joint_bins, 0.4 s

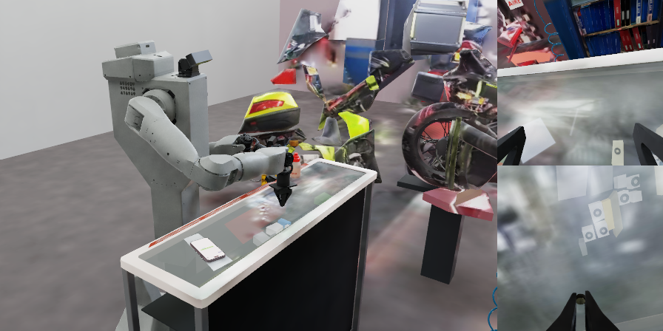R joints -70 -29 91 98 17 -17 82, 508 26 30, -1 0 -100, 60 80 -1, 8. L joints -25 16 0 -139 -4 46 1, 450 247 138, 93 1 -36, -11 -95 -30, 89. Camera 973 -1649 837, -33 88 -34, 94 35 0

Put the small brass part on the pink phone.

126 108 127 148 127 129 130 0 128 128 128 128 128 128 128 253
